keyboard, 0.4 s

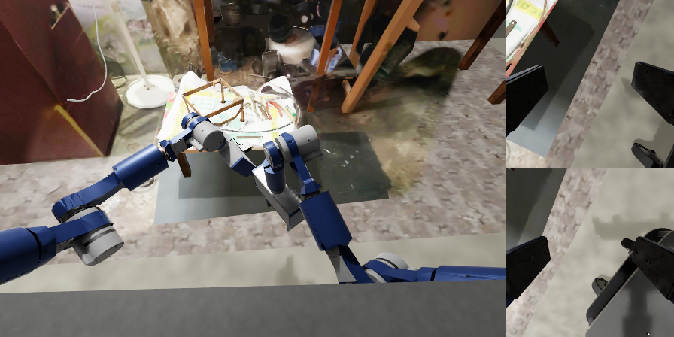R 79 644 325, 14 99 9, 55 -1 -83, 86. L -15 641 510, 42 86 28, 56 0 -83, 86. Base. Camera 831, 0 79 61, 100 1 0

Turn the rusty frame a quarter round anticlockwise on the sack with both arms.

B 19 5 0.0
